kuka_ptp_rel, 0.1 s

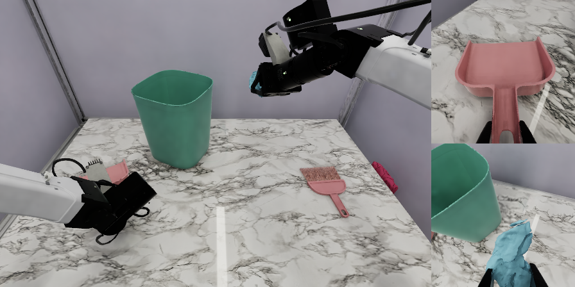R joints 34 108 115 -45 0 12, 441 -113 310, 66 43 -61, 42 -89 -17, 28. L joints -48 95 40 -17 -54 -69, 297 285 55, 72 43 -54, 51 -86 1, 21. Camera -90 -1 568, 77 -1 -64, 0 -100 1

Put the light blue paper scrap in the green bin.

R: PTP_REL {A1 0.76, A2 1.23, A3 2.02, A4 2.71, A5 -0.29, A6 -0.78}
R: GRIP(0.0)
L: PTP_REL {A1 -0.04, A2 0.14, A3 -0.02, A4 0.03, A5 -0.01, A6 -0.13}
L: GRIP(0.0)
